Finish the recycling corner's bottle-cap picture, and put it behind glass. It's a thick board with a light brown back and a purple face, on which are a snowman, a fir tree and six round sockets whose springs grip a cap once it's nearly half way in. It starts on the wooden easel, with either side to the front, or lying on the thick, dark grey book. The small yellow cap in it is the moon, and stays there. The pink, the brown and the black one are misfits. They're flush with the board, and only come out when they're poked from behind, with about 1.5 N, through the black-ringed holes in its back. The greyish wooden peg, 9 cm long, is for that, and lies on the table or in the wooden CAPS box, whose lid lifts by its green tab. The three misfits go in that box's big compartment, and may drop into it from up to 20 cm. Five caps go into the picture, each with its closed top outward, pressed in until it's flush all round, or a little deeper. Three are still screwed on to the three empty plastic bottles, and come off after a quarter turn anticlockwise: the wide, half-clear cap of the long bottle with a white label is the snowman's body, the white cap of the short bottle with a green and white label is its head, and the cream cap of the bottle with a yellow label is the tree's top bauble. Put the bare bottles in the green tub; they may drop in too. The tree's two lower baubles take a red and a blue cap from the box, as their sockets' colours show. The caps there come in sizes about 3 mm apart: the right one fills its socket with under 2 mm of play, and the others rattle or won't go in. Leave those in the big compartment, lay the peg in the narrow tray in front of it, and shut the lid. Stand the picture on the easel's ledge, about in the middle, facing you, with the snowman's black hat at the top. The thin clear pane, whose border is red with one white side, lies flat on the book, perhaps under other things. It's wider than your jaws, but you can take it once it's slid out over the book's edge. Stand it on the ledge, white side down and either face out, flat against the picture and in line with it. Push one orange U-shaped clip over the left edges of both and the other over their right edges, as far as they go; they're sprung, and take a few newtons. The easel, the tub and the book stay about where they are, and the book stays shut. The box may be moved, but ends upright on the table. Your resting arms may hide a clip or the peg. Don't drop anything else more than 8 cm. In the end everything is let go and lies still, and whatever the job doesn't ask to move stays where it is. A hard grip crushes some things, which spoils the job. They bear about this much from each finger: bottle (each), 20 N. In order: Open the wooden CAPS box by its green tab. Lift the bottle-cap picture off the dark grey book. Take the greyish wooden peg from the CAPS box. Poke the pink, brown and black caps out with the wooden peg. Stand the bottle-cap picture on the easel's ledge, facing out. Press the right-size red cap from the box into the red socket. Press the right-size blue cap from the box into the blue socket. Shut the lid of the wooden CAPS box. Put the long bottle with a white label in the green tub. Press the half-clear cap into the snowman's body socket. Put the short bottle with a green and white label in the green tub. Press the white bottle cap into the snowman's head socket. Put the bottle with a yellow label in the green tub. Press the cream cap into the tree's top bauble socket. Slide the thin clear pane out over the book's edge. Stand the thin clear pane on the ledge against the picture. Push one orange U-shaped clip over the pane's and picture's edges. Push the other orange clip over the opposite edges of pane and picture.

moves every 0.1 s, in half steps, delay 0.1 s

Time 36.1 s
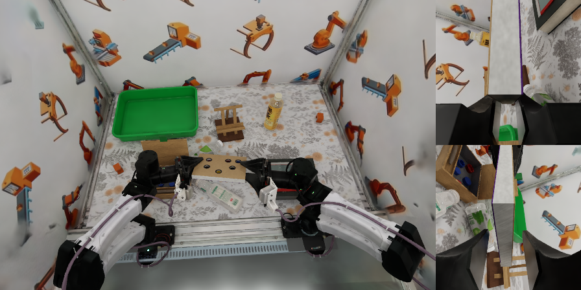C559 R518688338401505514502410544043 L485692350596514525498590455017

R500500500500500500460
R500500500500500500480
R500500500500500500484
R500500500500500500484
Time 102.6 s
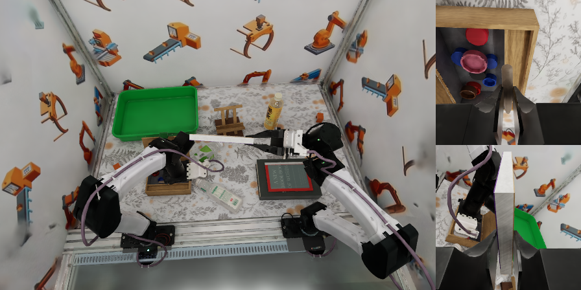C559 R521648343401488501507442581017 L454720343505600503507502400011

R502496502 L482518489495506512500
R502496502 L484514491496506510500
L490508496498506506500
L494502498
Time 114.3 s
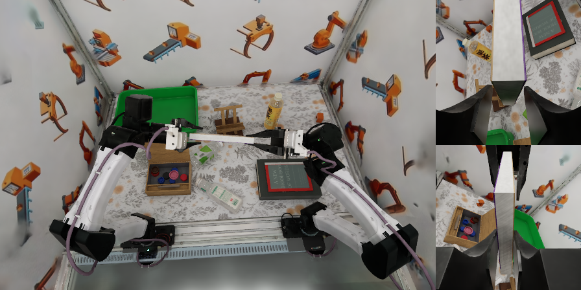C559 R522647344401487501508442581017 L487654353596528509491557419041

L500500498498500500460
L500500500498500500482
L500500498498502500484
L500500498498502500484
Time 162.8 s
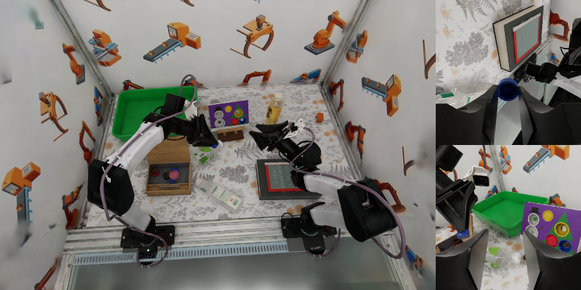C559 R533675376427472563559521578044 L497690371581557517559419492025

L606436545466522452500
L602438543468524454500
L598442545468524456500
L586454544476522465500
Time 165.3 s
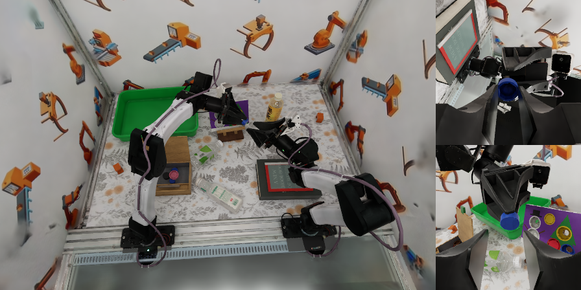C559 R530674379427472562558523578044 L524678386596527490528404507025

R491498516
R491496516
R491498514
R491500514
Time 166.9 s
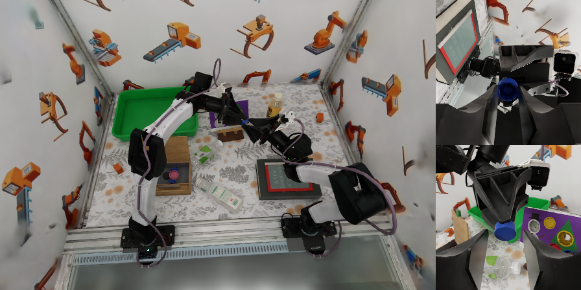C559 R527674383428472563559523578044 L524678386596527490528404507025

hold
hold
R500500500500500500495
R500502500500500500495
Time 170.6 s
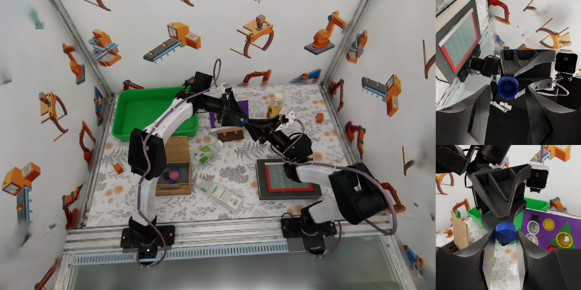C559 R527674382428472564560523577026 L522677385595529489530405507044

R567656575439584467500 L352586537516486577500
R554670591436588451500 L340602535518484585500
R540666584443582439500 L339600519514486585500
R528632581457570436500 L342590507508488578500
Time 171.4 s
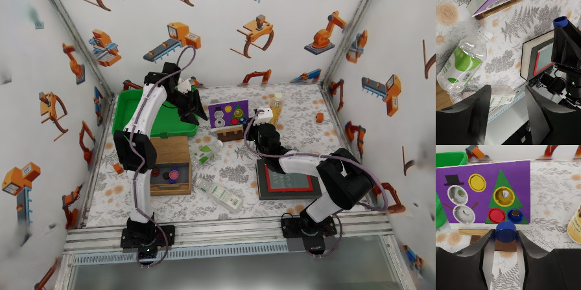C559 R529701403475519595597512523026 L480691396560579512580440501044

R495564558491512472500 L327526480498494576500
R506552540493508480500 L333514470495498576500
R507540528495504486500 L339510465489498576500
R507530520496502490500 L384504459485502565500
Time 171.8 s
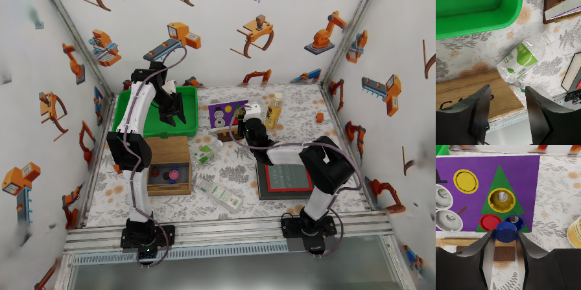C559 R525707410482525595598502518026 L457695397529594516595470504044

R507526520498502492500 L424502454483504555500
R507530520496502492500 L458520454482506541500
R507530520498500494500 L474538455481506531500
R507524518498500494500 L486536459481504521500
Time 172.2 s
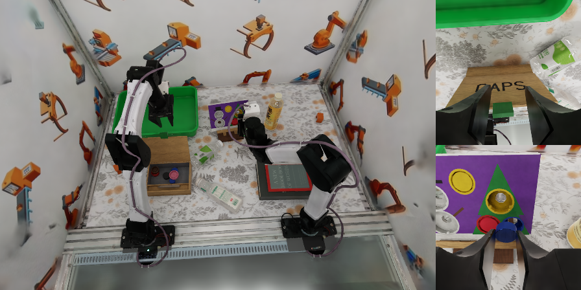C559 R525708411483526595598501518026 L447695394508599513600491505044

R505522514 L489516471489502514500
R499518512 L489498487500502510500
R499518512 L491496488500502508500
R499518512 L491496488500502508500
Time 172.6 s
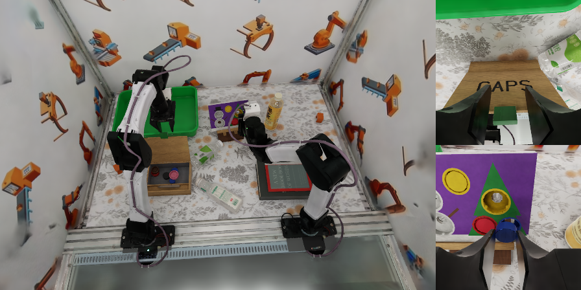C559 R526709412484526595599501517026 L446698391504600507600496504044

R500518510 L493496488500502508500
R500514508 L494496490500502506500
R498504506 L496496492
R498496504 L498498496
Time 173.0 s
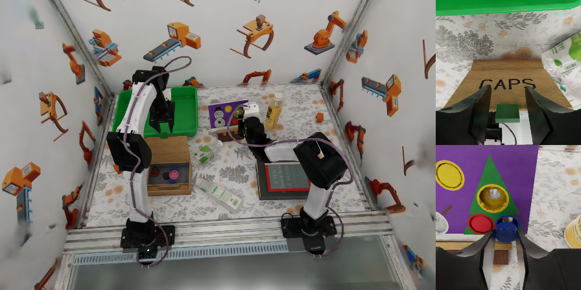C559 R527712413485528595599498517026 L446698390501600507600499503044

R498494504
hold
hold
hold
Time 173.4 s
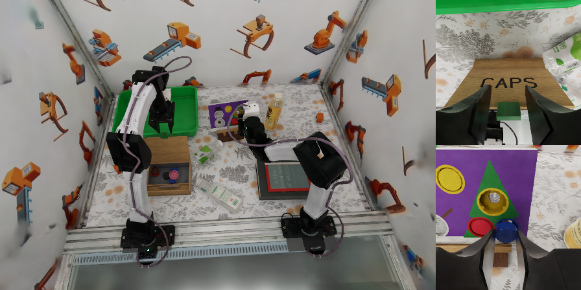C559 R527711414484527595599498517026 L445698389500600507600500503044

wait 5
R500504500
R500506502
R502506504496500500500
R502506504
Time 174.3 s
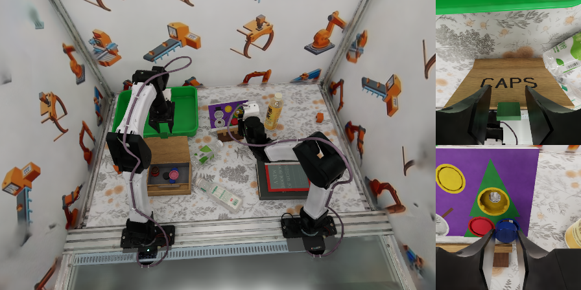C559 R526712414484527595598498517026 L445698389500600507600500503044

R502502506
R502508502
R502512502
R502514502
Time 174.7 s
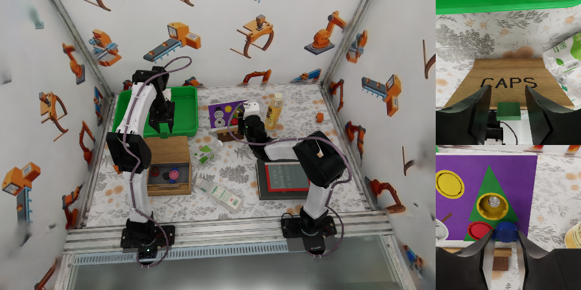C559 R526711415484526595599499517026 L445698389500600507600500503044

R502512502
R500510502
R500508502
R500508502
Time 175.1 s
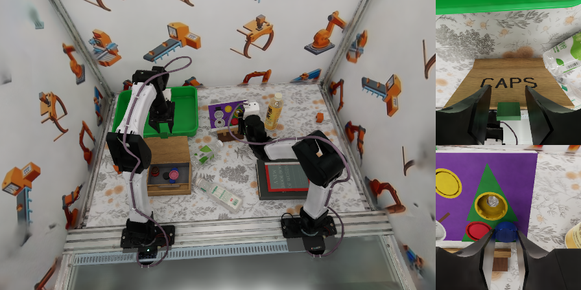C559 R527712416484527595598499517026 L445698389500600507600500503044

R500508502
R500508502
R500508502
R500508502
R500508500
R502508498
R502508498
R502510498
R502508498
R502508498
R502508498
R502508498
R502508498
R504516494492502508500
R506526490485502519500
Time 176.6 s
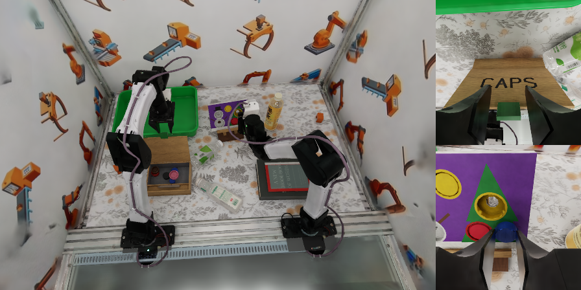C559 R526712416484527595598499517026 L445698389500600507600500503044

R505534484488496491500
R501538480494488462500
R505536480493496484500
R513538481487506513500
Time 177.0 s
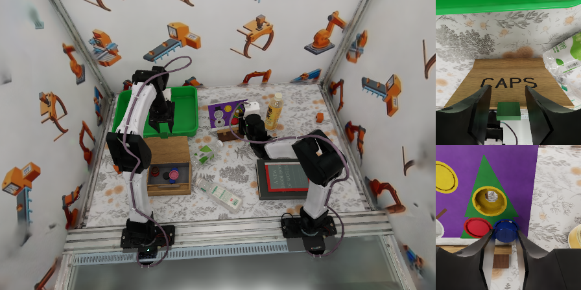C559 R526714416482530594598499520026 L445698390500600508600500503044

R509536480490502496500
R503536476496492466500
R507536476493498486500
R513536481487508513500
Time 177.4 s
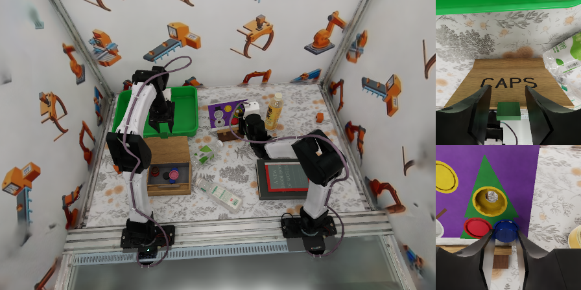C559 R526714416481530593598499520026 L445698390500600508600500503044

R511536480490504496500
R503532478497494468500
R505526482495498486500
R511522488489508514500
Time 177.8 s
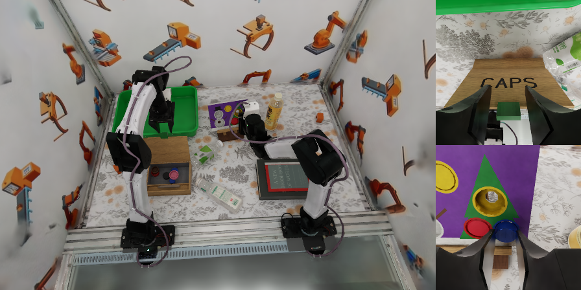C559 R526714416481530594598499520026 L445698390500600508600500503044

R508522490490504500500
R503520488495498478500
R502520490493500488500
R506518492488506507500
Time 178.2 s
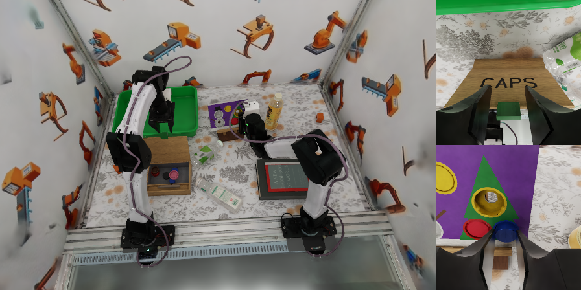C559 R526714417481531593598499520026 L445698390500600507600500503044

R506514492492504500500
R498508492495498486500
R500504494497498488500
R502502498496500496500
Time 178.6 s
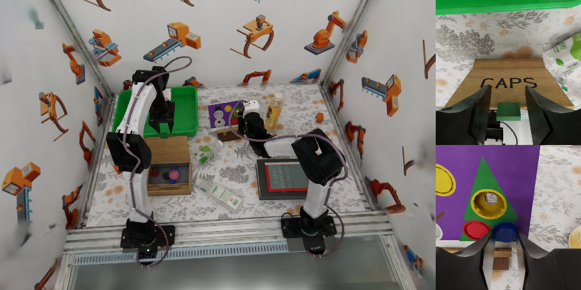C559 R526714417482532593598500519026 L445698390500600507600500503044

R502500496
R500500496
R502498496
R502498494
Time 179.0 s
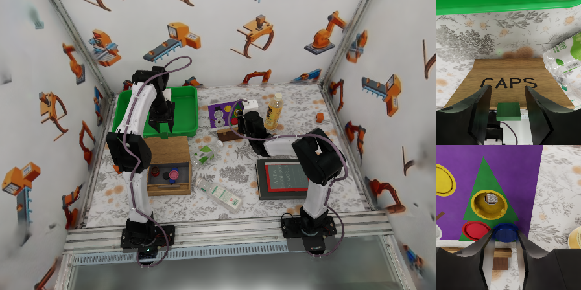C559 R526714418482534592598499520026 L445698390500600507600500503044

R502498494
R502498494
R502498494
R502498496
R502498496
R502498496
R502500496
R500500496
R500500494
R500500496
R502500496
R502500498500500500514
R500500500500500500509
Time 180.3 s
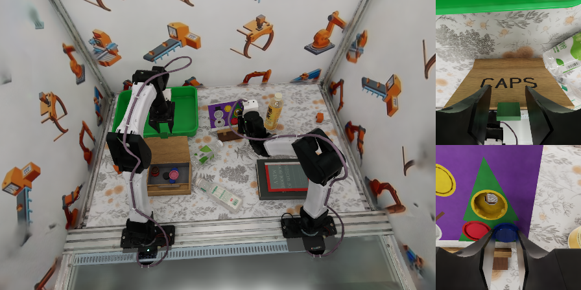C559 R526714417482534592598499520028 L445698390500600507600500503044

R498498500
R494486502
R494480500508500504500
R496474496508500504500
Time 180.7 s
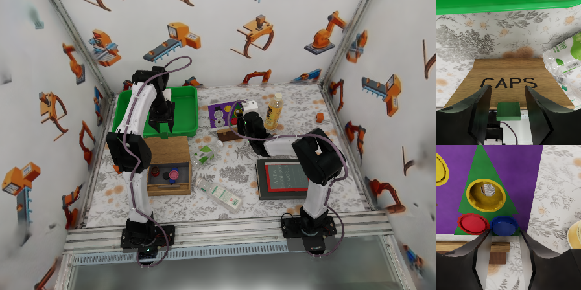C559 R527717416483538591598497520035 L445698390500600507600500503044

R496472498508500504500
R494458496512502507500
R494450494514502509500
R494454496514502509500
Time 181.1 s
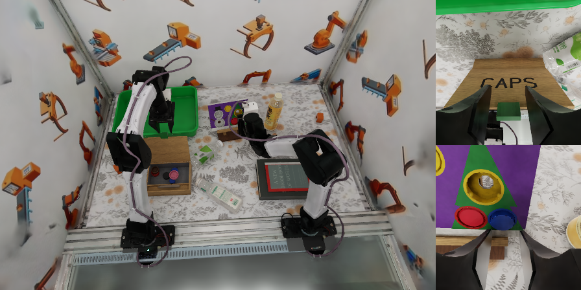C559 R528718415483539590598496520035 L445698390500600507600500503044

R496456502514502509500
R496462508512504509500
R496466508512504507500
R494464508512504507500
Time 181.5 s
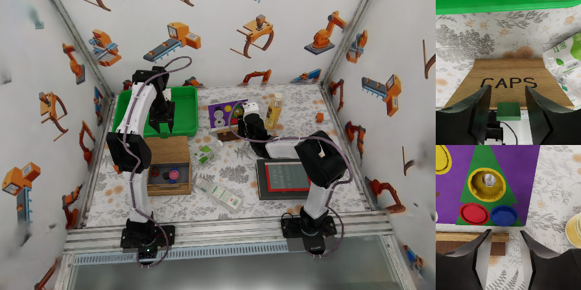C559 R528717413483539590598496520035 L445698390500600507600500503044

R494464510512502509500
R494464510512502509500
R494468510512502509500
R494476508510502506500
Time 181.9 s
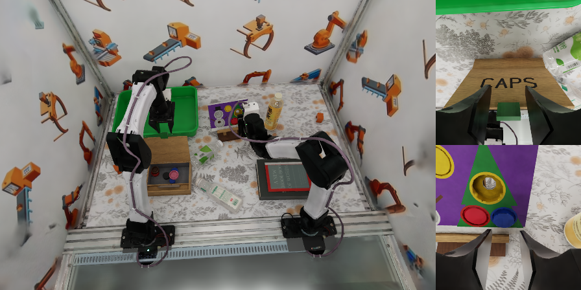C559 R528715413483537591598497519035 L445698390500600507600500503044

R496486506506500504500
R496492504
R498496502
hold
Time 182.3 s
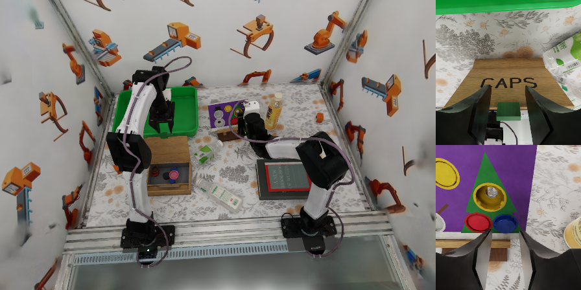C559 R527712414483534593598498519035 L445698390500600507600500503044

hold
R500498504500500500495
R500498506500500500495
R500498508500500500490
R500498508500500500490
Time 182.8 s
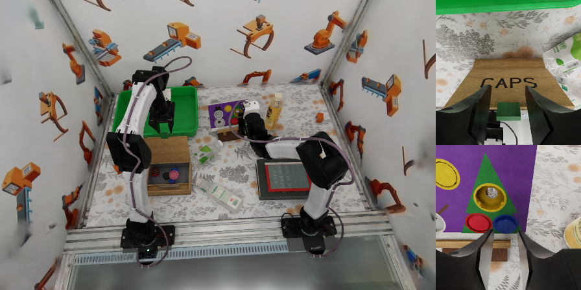C559 R527712414483534593598499519029 L445698390500600507600500503044

R500500510500500500490
R497500512500498500490
R495502514500498500491
R495502514500498500493
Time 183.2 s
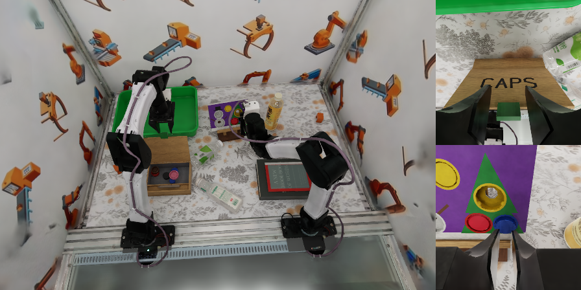C559 R527712414483534593598499519014 L445698390500600507600500503044

R493504516500498500494
R493508516500498500495
R495512518498498500495
R495516518
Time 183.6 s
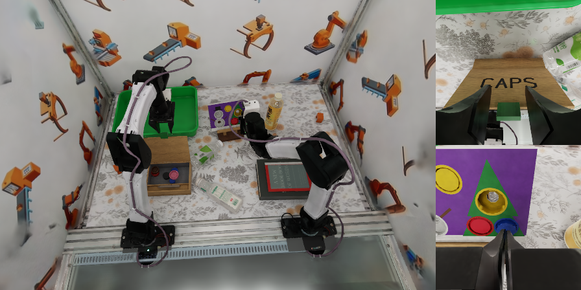C559 R527711415483532593598499519000 L445698390500600507600500503044

R497520518
R497524518
R499530516494500496505
R497532516494498496500
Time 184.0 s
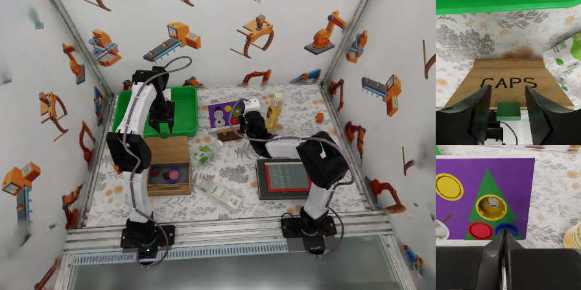C559 R527710416483531593598500518000 L445698390500600507600500503044

R497532516494498496500
R499532516494498496500
R499530516494498496500
R499530514494498496500
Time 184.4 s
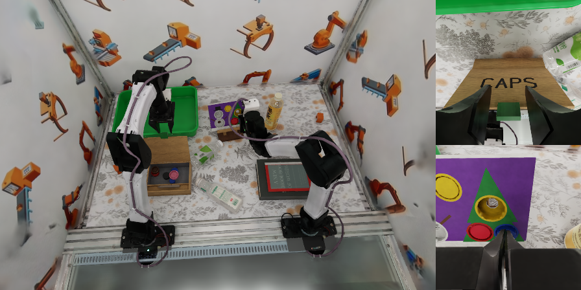C559 R527710417483531593598500518000 L445698390500600507600500503044

R497528512494498496500
R497530512494498496500
R497530512494498496500
R497530512494498496500
R498526508494498496500
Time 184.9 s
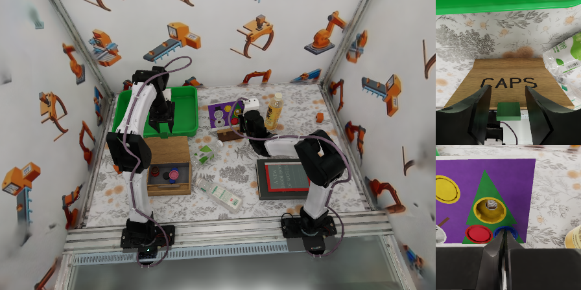C559 R526711418483532593598499518000 L445698390500600507600500503044

R498514504
R498506502
hold
R500504500
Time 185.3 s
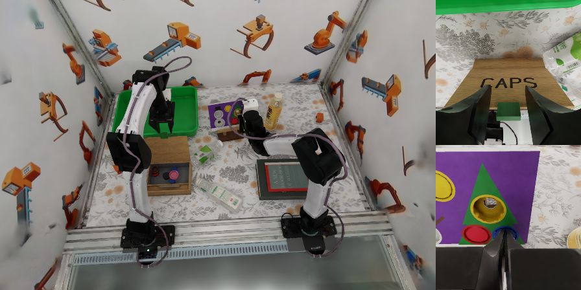C559 R526713418483533593598499518000 L445698390500600507600500503044

R500504500
R500504500
R500504500
R500504500
R500504498
hold
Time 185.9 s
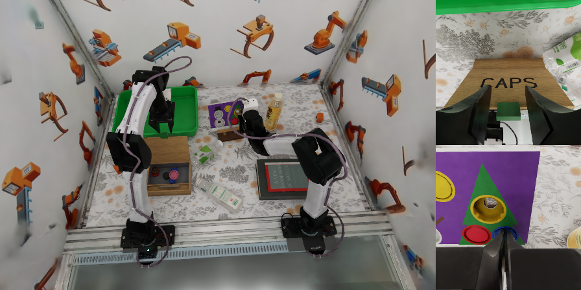C559 R526713419483533593598499518000 L445698390500600507600500503044

R500504498
R500500496
R500496492
R501494488
R501492484
R501498480
R501502476
R505504480
R509504482
R507506484
R507506486
R505508488
R504508490
R502510492
R500510492
R502512494
R502514496
R502514496
R502514498
R502516496
R502516496
R502516496
R502514496
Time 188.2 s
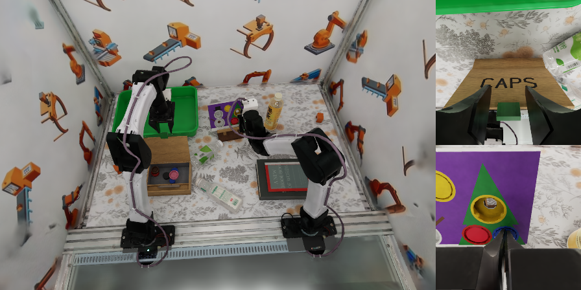C559 R526713419483533593598499518000 L445698390500600507600500503044

R502514494
R502514494
R504514494
R504514494
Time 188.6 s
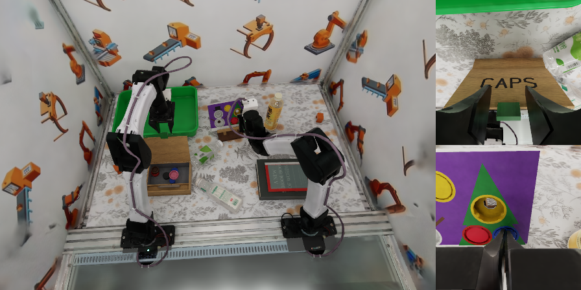C559 R526713419483532593598499519000 L445698390500600507600500503044

R504514492
R504514492
R504514494
R504512494
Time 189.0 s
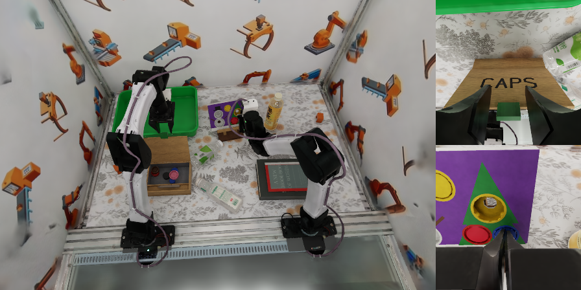C559 R526714419483532593598499519000 L445698390500600507600500503044

R502510494
R504510496
R504508496
R502508496
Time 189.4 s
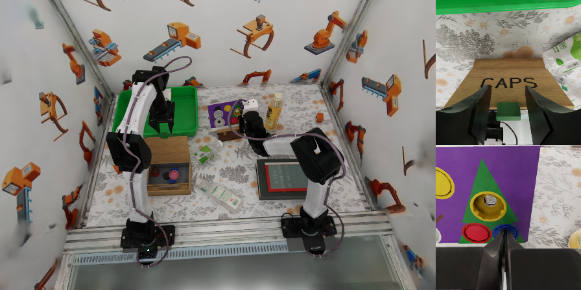C559 R526714419482532593598499519000 L445698390500600507600500503044

R502506496
R502506498
R502506498
R502504498
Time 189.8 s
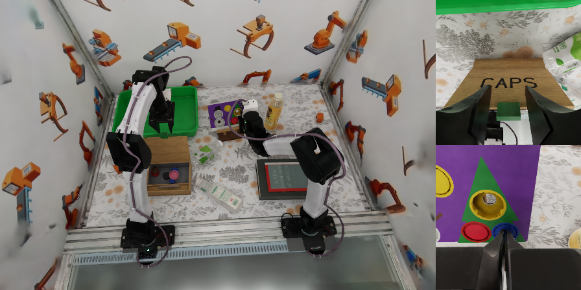C559 R526715418483533593598499519000 L445698390500600507600500503044

hold
hold
hold
hold
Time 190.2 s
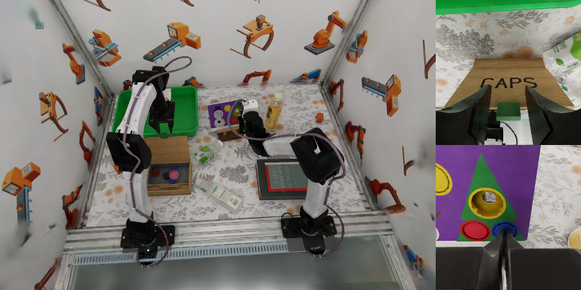C559 R526715418483534593598498519000 L445698390500600507600500503044

hold
hold
hold
R498496502
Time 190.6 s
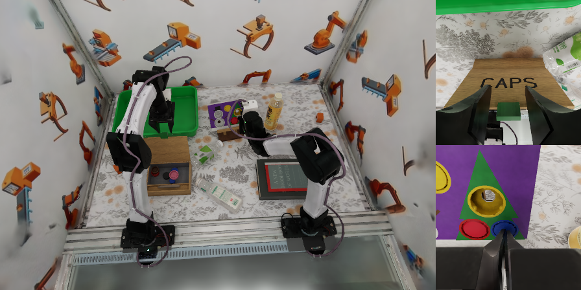C559 R526716418483535592598498519000 L445698390500600507600500503044

R498496502
R498494502
R498494502
R501486482 L500516502
R504478462 L502530502502500500500
R518474447492496510500 L501524482
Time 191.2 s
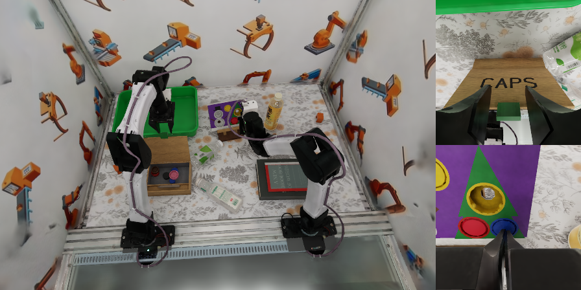C559 R527717417483536592598497519000 L445699389500600506600500503044

R529452443487494521500 L503504468508500498500
R547446438476494533540 L506468460526498497500
R555430444476496545540 L508444458542498496500
R564408453480502553533 L508446448546498496500
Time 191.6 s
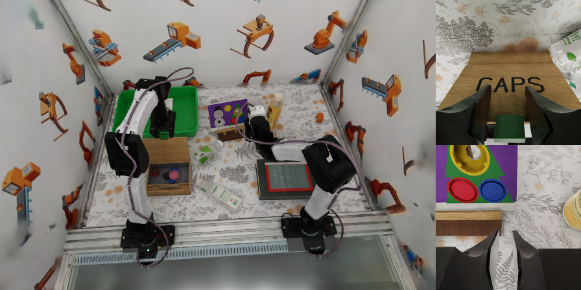C559 R534718407480547586598505520028 L445703381500600502600500502044

R564402453479504559511 L507460444544496498500
R566402457483508559506 L505482442540496500500
R568404461487510557500 L503496444538494502500
R563406475498514548500 L502508448540494502500
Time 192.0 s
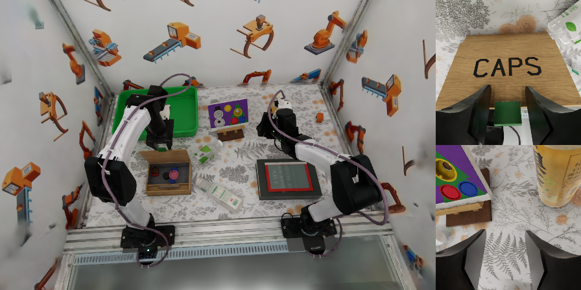C559 R550708402475552582595531509050 L446698367501599516600499500044

R561402489508516538500 L502512452544492500500
R530418495513508527500 L502522458548490500500
R508430500515502517500 L502528466550488498500
R490436502516496511500 L501538478552488498500
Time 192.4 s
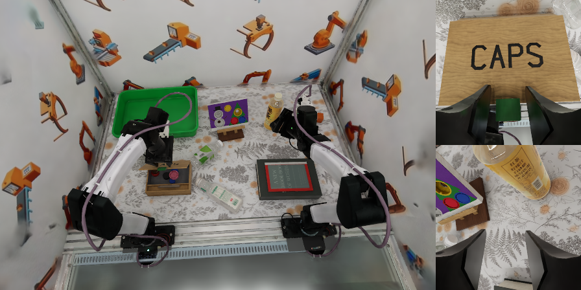C559 R561703400476552582589545497050 L447703352500596529600500499044

R490438504518496509500 L501544486554488498500
R490434508520496507500 L502548494552488498500
R492432510522498507500 L504548500550488496500
R492436510520498505500 L504544508544488494500
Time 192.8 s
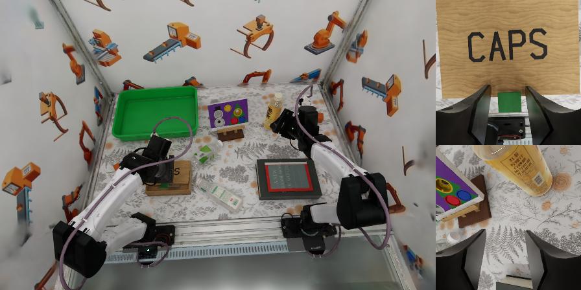C559 R561702399475552581588547497050 L447713342499590544600502498044

R495448512518498505500 L503542512538490494500
R497464514512500503500 L503528520534490494500
R497478512508500502500 L505520524530490493500
R498486508 L507508528528490493500
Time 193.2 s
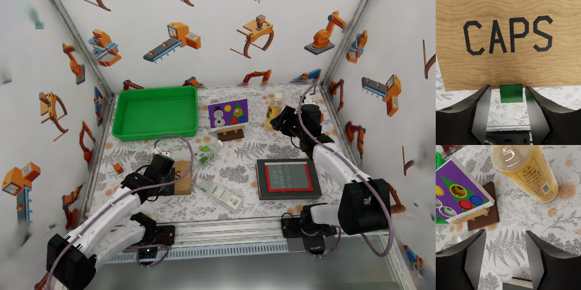C559 R560696399473547584587549501050 L446723337498586552600503498044

R500494506 L507504526526490493500
L507502528522490493500
L507502528518490491500
L505490524516490493500
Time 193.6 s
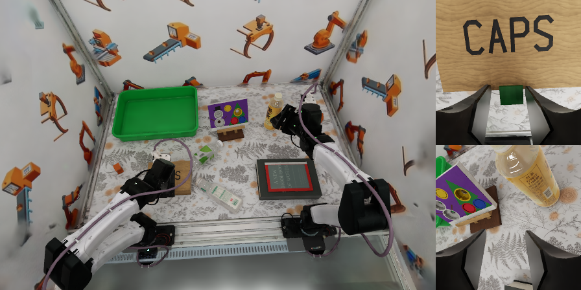C559 R560695400473545585587550501050 L446723337498583556600503498044

L503480522514492493500
L505464524516492493500
L507448528518492491500
L507450528516492493500
L503462524514492493500
